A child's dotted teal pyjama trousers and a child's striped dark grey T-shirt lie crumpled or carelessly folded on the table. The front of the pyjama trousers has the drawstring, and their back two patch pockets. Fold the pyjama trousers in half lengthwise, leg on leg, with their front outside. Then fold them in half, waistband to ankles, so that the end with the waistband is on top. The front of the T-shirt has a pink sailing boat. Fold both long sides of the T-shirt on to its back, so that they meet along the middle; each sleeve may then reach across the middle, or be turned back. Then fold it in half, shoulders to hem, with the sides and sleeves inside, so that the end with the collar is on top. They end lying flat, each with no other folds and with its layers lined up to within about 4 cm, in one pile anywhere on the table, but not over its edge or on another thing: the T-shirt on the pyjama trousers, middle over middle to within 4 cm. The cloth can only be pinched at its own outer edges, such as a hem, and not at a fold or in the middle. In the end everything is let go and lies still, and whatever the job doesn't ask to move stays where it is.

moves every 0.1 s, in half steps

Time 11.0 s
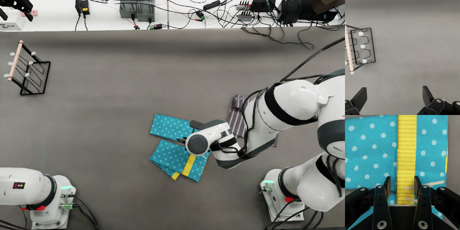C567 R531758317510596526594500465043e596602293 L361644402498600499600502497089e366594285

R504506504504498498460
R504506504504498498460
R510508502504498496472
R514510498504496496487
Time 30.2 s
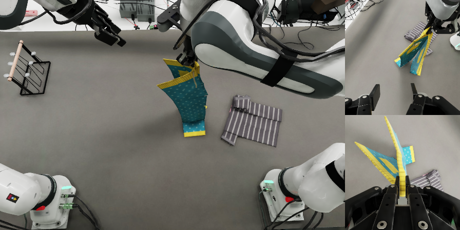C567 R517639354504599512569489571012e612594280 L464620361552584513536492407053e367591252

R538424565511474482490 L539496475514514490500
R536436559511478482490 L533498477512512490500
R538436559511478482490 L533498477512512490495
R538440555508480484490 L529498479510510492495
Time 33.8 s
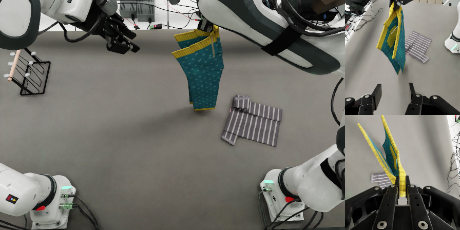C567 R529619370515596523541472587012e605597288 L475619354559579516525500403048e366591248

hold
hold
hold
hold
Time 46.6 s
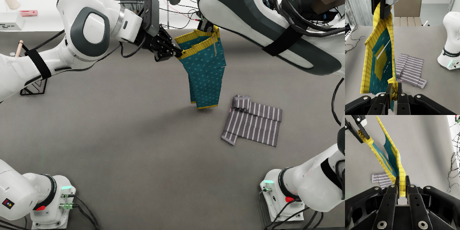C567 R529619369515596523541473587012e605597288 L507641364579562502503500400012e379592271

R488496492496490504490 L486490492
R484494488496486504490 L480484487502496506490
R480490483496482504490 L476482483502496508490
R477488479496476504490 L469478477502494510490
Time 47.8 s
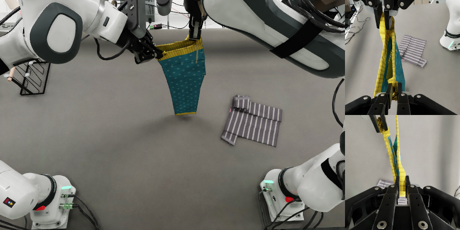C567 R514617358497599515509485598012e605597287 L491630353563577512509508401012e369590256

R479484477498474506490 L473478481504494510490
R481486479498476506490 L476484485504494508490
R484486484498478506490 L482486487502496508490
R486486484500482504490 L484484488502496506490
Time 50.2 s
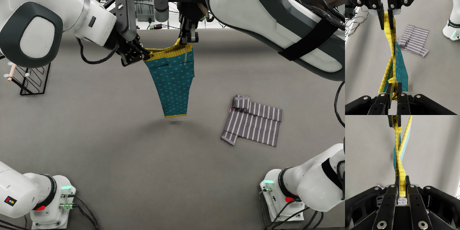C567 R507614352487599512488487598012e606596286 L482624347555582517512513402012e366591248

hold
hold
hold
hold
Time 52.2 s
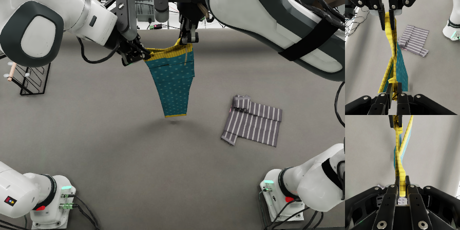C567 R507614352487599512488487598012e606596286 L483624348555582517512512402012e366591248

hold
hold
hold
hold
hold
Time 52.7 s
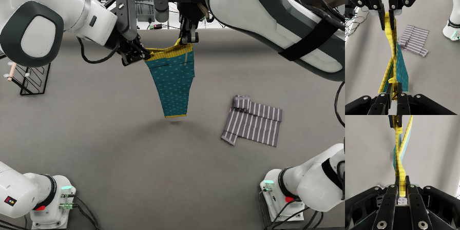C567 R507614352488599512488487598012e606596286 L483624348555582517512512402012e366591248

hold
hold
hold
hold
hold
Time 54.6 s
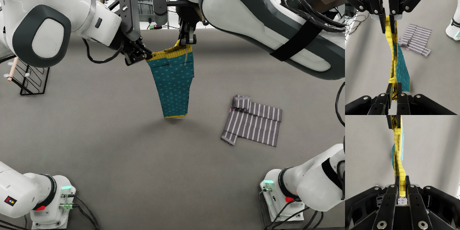C567 R507621357489599512490487599012e606596286 L484630352554582518514512402012e368591251

R502582556502496508490 L492586558502502506490
R507582548500494510490 L494586554502502508490
R511582540498494512490 L494586550504502508490
R511558522498494510490 L493564538504504508490
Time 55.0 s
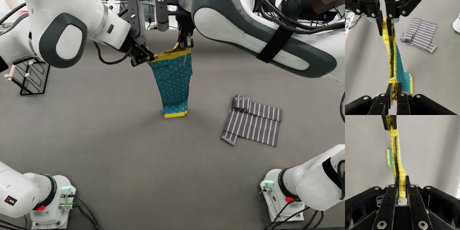C567 R507632365487598513489486598012e608596286 L484640359553583518514512402012e371590256

R511552528498494512490 L493562544504504508490
R507550536498494512490 L492558552504504508490
R505556548498494514490 L492564562504502508490
R503542540496496512490 L492550552502504508490
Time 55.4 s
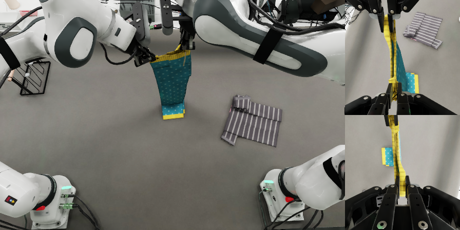C567 R509642371485598513489485598012e610595286 L484649365550585518515512402012e373591261

R499540548496496512490 L494546560502504506490
R492538558496496512490 L494540570502504506490
R486542572496494514490 L493542584504504506490
R482536563496494512490 L494534572504504506490
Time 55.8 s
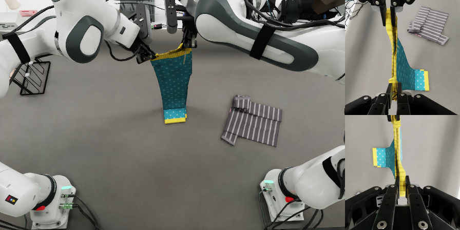C567 R511648379483598513489485598012e610596288 L484656373548586518515512402012e376591268

R480540569496496512490 L496538576502504506490
R478540573496496512490 L496540578502506506490
R476540581496494514490 L495542586502506506490
R476528569496494512490 L494534574502506506490
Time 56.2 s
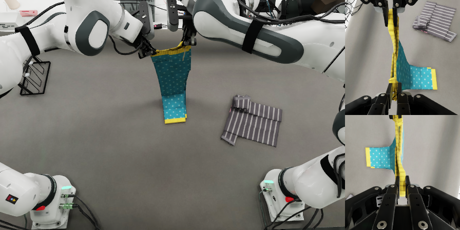C567 R511656388482598513489485598012e608598293 L483663383546587518515512402012e380593277

R476530575498496512490 L496536578502504506490
R474532579498496514490 L496538580502504506490
R473536587498496514490 L495542586502504506490
R476530573496494514490 L496534572502504506490
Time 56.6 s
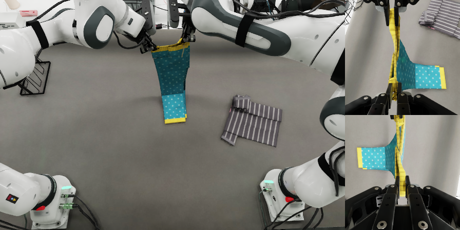C567 R511663399480597512489485598012e605602301 L483669395544588518515512402012e383596287

R478534577496494514490 L496538576502506506490
R476538581498494514490 L498542578504506506490
R475542587498496514490 L495546584504506508490
R476532569498496512490 L496536566502504506490
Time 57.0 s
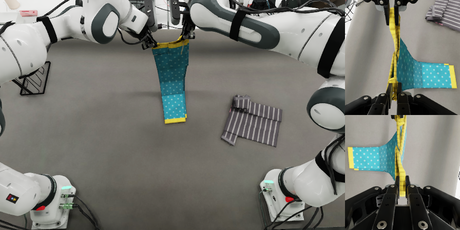C567 R511669408478597512489486598012e603605307 L483675403543589518515513402012e386600294

R478542565498496514490 L498544562502504506490
R478548561500496514490 L500550556502504508490
R482552559500496516490 L500554554504506508490
R487552542500496514490 L503554538504504508490
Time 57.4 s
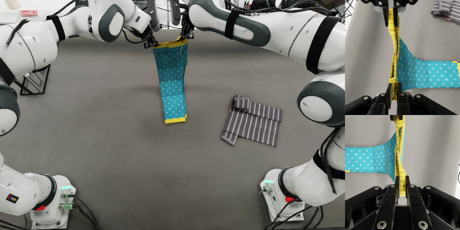C567 R511678416475596512489485598012e601610312 L483684412540590518515513402012e389605302

R489546526498496514490 L505550524504504508490
R492540510498496512490 L504542510504504508490
R492532500500496512490 L504532502504504506490
R492524496500496512490 L504522500502502506490
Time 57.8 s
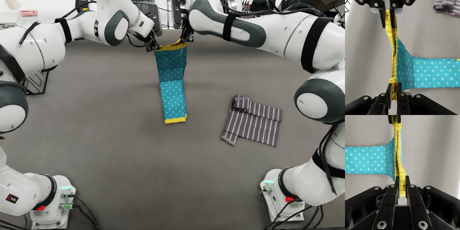C567 R511685418473596511489485598012e601611315 L484690413539590517513513402012e391608305

R494514496500496510490 L500514500
R496508492498496510490 L496512498
R496502488498498510490 L496512496
R498502486500498510490 L496514492
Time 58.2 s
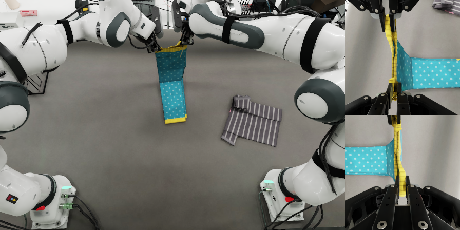C567 R511688418472595511488485598012e601611315 L485692413539591517513513402012e391608305

R498504484500498510490 L496516488504500506490
R499502482500496510490 L494516488504500506490
R498498486498496508490 L492512490
R498492490498498508490 L490508494
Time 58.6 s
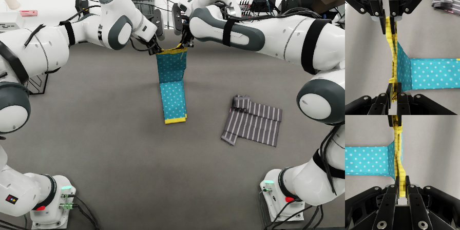C567 R511690416472595511488485598012e602610313 L486694411538591517512514402012e392608305

R498490494498498508490 L486506496
R496490494500498508490 L486504498
R496490494498498508490 L488502496
R498492496500498506490 L492500494
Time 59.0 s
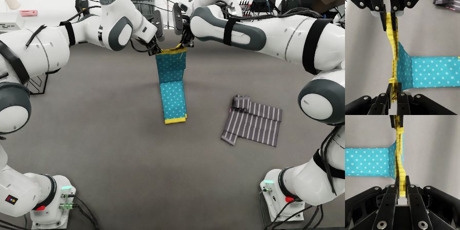C567 R511689416470595511488485598012e602610313 L485695412537591518512515402012e392609305

R498494498 L494496494
R498496500 L494494494
R496498500 L494494494
L494496496
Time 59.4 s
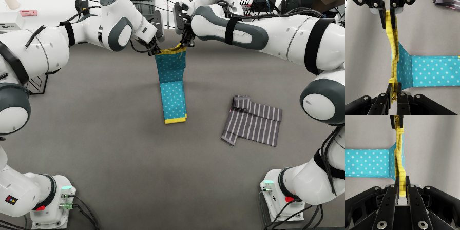C567 R511688415468594510488485598012e603609313 L485694411536591519512515402012e392608304

L496498496
hold
hold
hold
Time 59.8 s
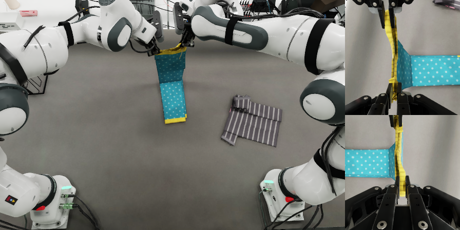C567 R511688415468594510488485598012e603609312 L484694411536591519512515402012e392607304

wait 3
R502504488 L504504488
R505508474504500500490 L507506474502500500490
R510514446506500502490 L512512448506500500490
R514514418510502502490 L514516422510502500490
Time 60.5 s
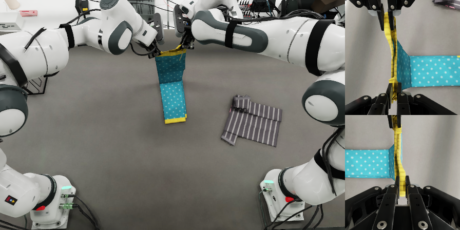C567 R511690413467594512488483598012e604607310 L486696408536591520513517402012e392606302

R519512409510502500490 L513514414510502500490
R523512397510502500490 L511518404510502500490
R525514393510502500490 L507520404510502502490
R525518395510504500490 L505522406510502502490
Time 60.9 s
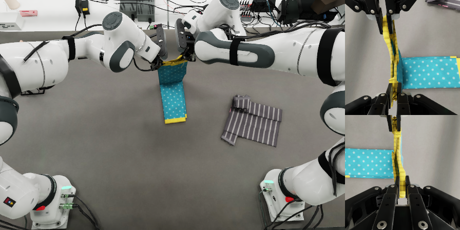C567 R512693401466593517487477597012e608601301 L488699396536590525512522403012e391602295

R523528397510504500490 L505530406510502502490
R521536401510506500490 L505538408510500502490
R517538406508506500490 L505542414510500500490
R515544410508506500490 L504548418510500500490
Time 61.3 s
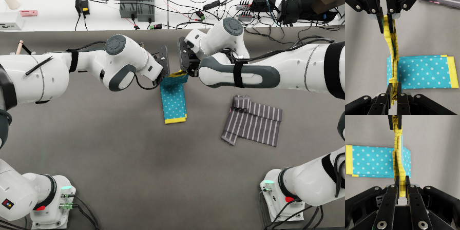C567 R515700387466592522487473595012e611597292 L490705383536589529511527404012e391600289

R513548414510506500490 L502552422510500500490
R512548418510506500490 L500554428510500502490
R512552420510504500490 L500556430510500502490
R510554422510504500490 L502558432510500502490
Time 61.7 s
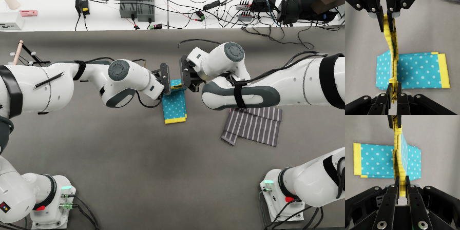C567 R516708377466590525488469594012e611596288 L491713373535588533511532406012e392599287

R508550428512504500490 L504556436510500500490
R506554430512504500490 L506562440508500500490
R506558432510504502490 L508568444508500500490
R504556440508502502490 L511570454508502500490
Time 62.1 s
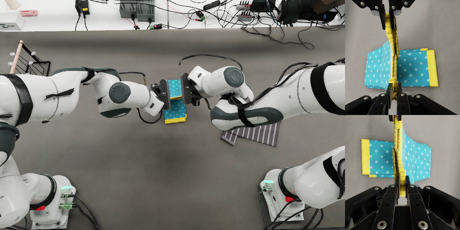C567 R518719366466589532488463592012e611596288 L490723361535586538511536408012e397600283

R499554452508502502490 L515578460510502502490
R495544466506502502490 L517560480508502502490
R491546474506504502490 L516560484510502502490
R489536482 L516542498508502502490
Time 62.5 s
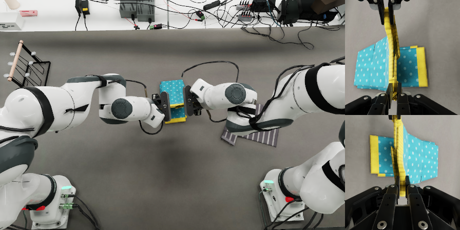C567 R520725360465587535489460591012e609596289 L491730355535585540511538408012e404602279

R486540486504502502490 L512544498510502502490
R482528497 L512532504508502504490
R482530499506502500490 L510534500508502504490
R482532499508502500490 L512536498510502504490
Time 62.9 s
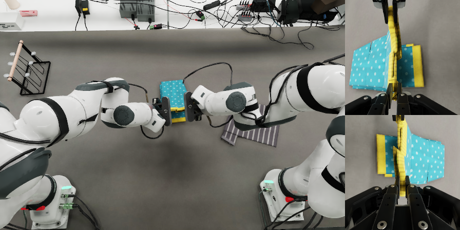C567 R521730355465587535489459591012e604598289 L491735352534584542511540409012e412606274

R484530500508502500490 L512534498510502502490
R482528503510502500490 L512534498510502502490
R482524509510500500490 L512532500508502502490
R481518517510502502490 L512528504508500502490
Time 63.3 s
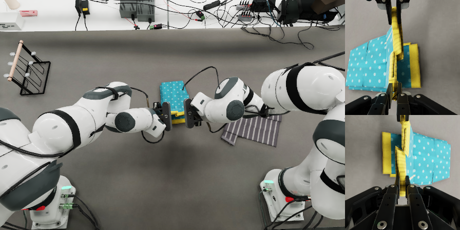C567 R521735351465587536489458590012e599600289 L492739350534583543510542410012e417609269

R483512522510502502490 L510522506508500502490
R487510520510502502490 L510520506508500502490
R490512516510502500490 L510518502508500502490
R490508516508502500490 L508516504508500500490
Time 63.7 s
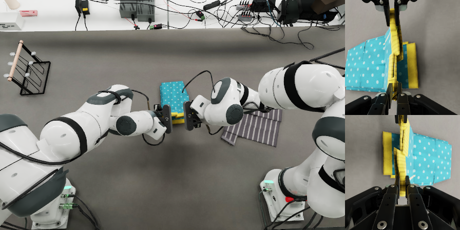C567 R520737350465586537489457589012e599600291 L492742348534583544510543410012e420611266

R487504520508502500520 L508512508508500500521
R491502522506502500520 L508508512506500500521
R491500522506502502520 L508506514506498502521
R491500522506502502511 L508504516506498502511
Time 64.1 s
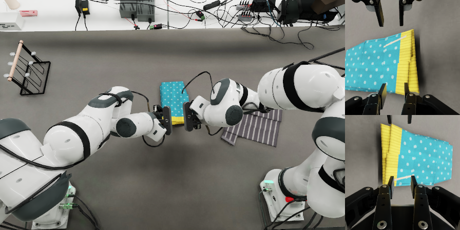C567 R520737350465586538489456589032e599600291 L492742348534583544510544411032e422612264

R491500524506502502500 L508504516
R489498522506502502500 L508504514506500502500
R490500516 L508504512506502502500
R494502508 L508502510
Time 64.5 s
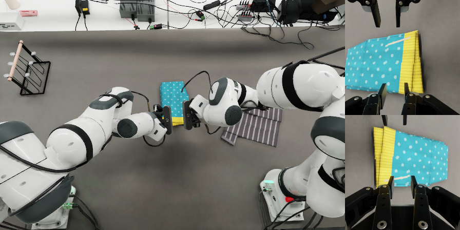C567 R519737352464584540490454588032e598601291 L492743349533582546511545411032e423613263

R498504502 L508500506
L506498504
hold
hold
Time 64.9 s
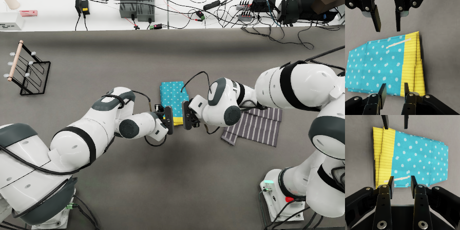C567 R519738353464584540490454588032e597601292 L493743350533582547510547412032e424614263

hold
L496500498
L496500498
L496500498
L496500498
L496500498
L496500498
L496500498
L496500498
L496500498
hold
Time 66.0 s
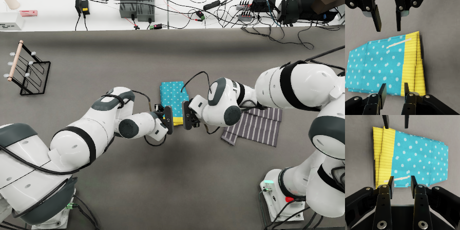C567 R519738353464584540490454588032e597601292 L493743350533582547510547412032e424614263

hold
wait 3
R504490494498500498500 L500496496
R506484492496500496500 L498494494498500500500
R508476484494500494500 L496488492496500502500
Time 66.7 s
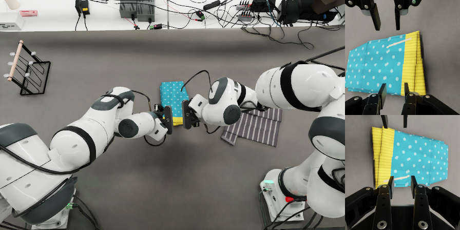C567 R519737353465585540491455589032e598601291 L493743350534582547510547412032e424614263

R515470480494498494500 L496488492
R515464476494498494500 L492484488494500504500
R523464475492498494500 L492488490494500504500
R520464495490500494500 L488482484492500506500
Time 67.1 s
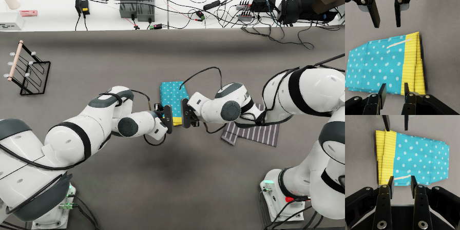C567 R519733351468587537490459591032e601598287 L493742349533583546510545411032e421612265

R520466509490502494500 L487474480492500508500
R520474515490502496500 L487476482492500508500
R507488542492506500493 L489472480492502506500
R496500566492510504493 L489474480492502506500
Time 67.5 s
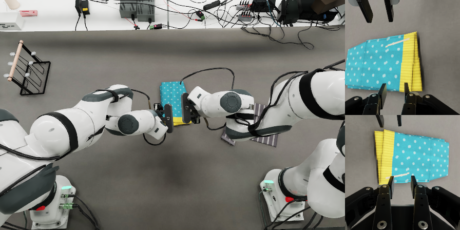C567 R520729353469589533493464593029e606596287 L492739347531585543509542410032e415607269

R483510586494512506494 L487476482492502508500
R473520597494512506495 L493482480492500508500
R461530607494514508500 L499486480492500506500
R455536611492514508495 L503488480494498506500
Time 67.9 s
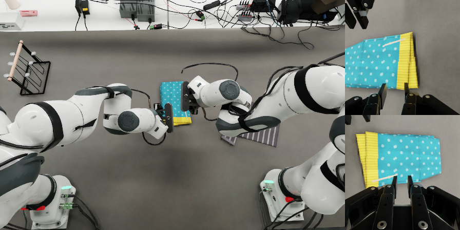C567 R518729364468589532502467594021e605598291 L492736345530587539508538408032e409603273

R459536591494510506500 L502494484496498506500
R457536591494510506495 L508502484494496506490
R457534593492512508495 L518508485494496504490
R455534601492514510495 L524514485494496504490
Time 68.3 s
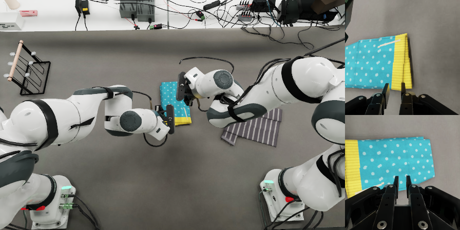C567 R514732375467589531509470595015e601603300 L493737342528589536508535407022e407602274

R461530587494510508500 L522510493496496504500
R461534589494510508500 L530516493496494504492
R459536591492512508500 L536524493496494506492
R455536599490514508500 L544532491496494506492
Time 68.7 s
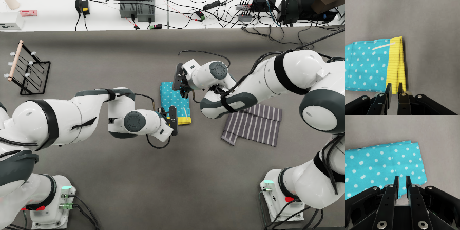C567 R510734385466589531516473595015e599607307 L495737339528590534509533406015e407603275

R461534585492510508500 L540534497496496504500
R461536589492510508491 L542542499496494504492
R459538591492510510491 L540548503496494504492
R457540599490512510491 L544554501496494506492
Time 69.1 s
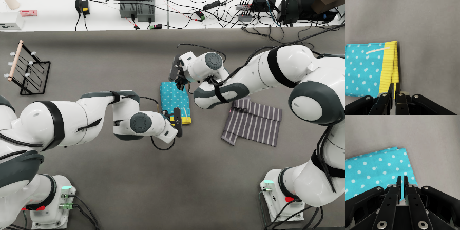C567 R505736398464588530525477594007e597614315 L500740337527591532511530405007e410605276

R461536583492510508500 L538548503498496506500
R464538581492510508495 L536546503498496506500
R466540573492508508495 L532540505498496504500
R466538567492508508495 L528538505498494504490
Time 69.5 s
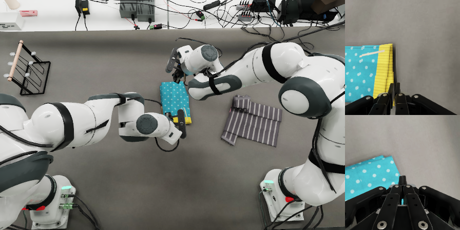C567 R502738408463588530531481593001e596621322 L503743336526592531511529405006e413607277

R470536563492506508500 L524534505498496504494
R472534555494506506500 L522534505498496504494
R477532545494504506500 L520532505
R479532537494502506499 L518530507
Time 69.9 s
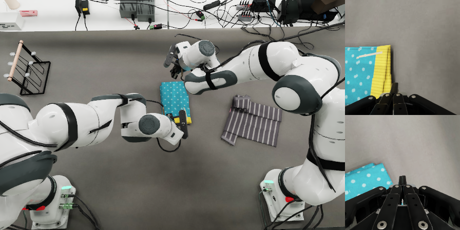C567 R499739415462588530535484592001e595626326 L505745335525592530512528405000e415608277

R481530531494502504499 L518530507
R483530530494502504499 L518528507
R485530528496502504499 L518528505
R485530528496502504499 L518528505
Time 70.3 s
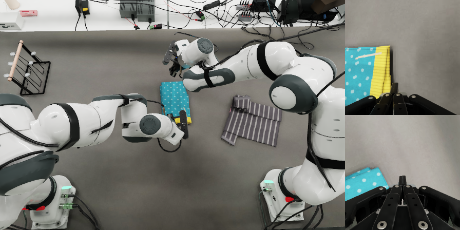C567 R498740417462588529536485592001e594628327 L505746335525592530512528405000e415609278

R487530522496500504499 L516528504
R489530518 L516528504498496504500
R492528514 L514526504498496504500
R492526510 L514524506
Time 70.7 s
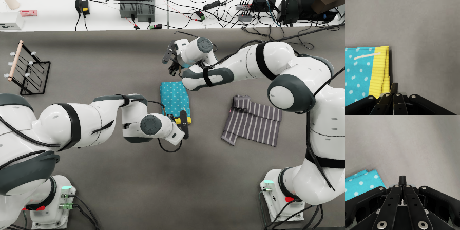C567 R497741419462587530537485592001e594630328 L505746335525592529512527405000e416609278

R492526508 L514524506
R494526506 L514524506
R494522506 L514522504
R496516506 L510516504
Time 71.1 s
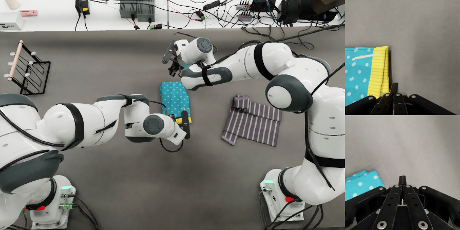C567 R497743420461588528537487592001e593632329 L507748335523593529512527404000e417611279

R496508504 L506510502
hold
L498496500
R502494498 L496492498
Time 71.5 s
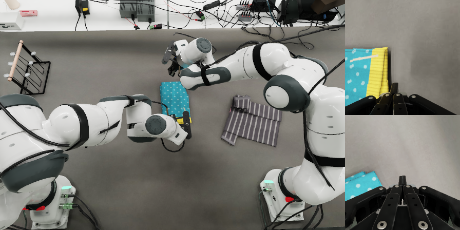C567 R496744421460587528537487592001e593633330 L508750336523593529512527405000e419612279

R502496498 L496494498
R504498496 L496494498
R504498496 L496494498
R504498496 L496494498
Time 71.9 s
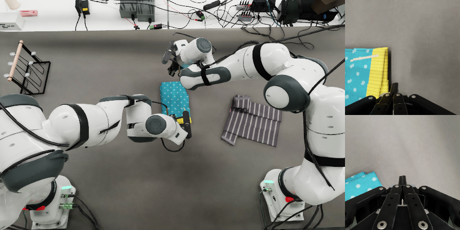C567 R496744421460587528536487592001e593633330 L508750336523593529513527405000e419612279

R504498496 L496494498
R504498496 L496494498
R504498496 L496494498
R504506492 L490502498
R504516488 L484510498
R505538480 L472528499
R505558472 L462544503
